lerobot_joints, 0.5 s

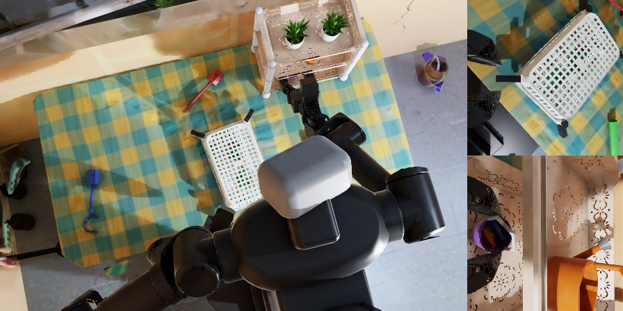R joints -2 -16 30 -80 -27 6 -25, 502 -164 34, 85 -1 -52, -2 -100 0, 51. L joints 51 66 -26 -147 38 35 34, 89 157 108, 37 -29 -88, -63 -78 0, 35. Camera 19 146 1798, 15 -4 -99, -24 -97 0
{"right_j1.pos": -1.5, "right_j2.pos": -15.6, "right_j3.pos": 30.2, "right_j4.pos": -79.6, "right_j5.pos": -26.8, "right_j6.pos": 5.8, "right_j7.pos": -24.8, "right_grip.pos": 55, "left_j1.pos": 51.4, "left_j2.pos": 66.0, "left_j3.pos": -25.8, "left_j4.pos": -147.0, "left_j5.pos": 38.1, "left_j6.pos": 35.2, "left_j7.pos": 34.3, "left_grip.pos": 38}

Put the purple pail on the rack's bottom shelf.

{"right_j1.pos": -1.6, "right_j2.pos": -15.6, "right_j3.pos": 30.3, "right_j4.pos": -79.4, "right_j5.pos": -26.8, "right_j6.pos": 5.7, "right_j7.pos": -24.8, "right_grip.pos": 78, "left_j1.pos": 51.4, "left_j2.pos": 66.0, "left_j3.pos": -25.8, "left_j4.pos": -147.0, "left_j5.pos": 38.1, "left_j6.pos": 35.2, "left_j7.pos": 34.3, "left_grip.pos": 39}
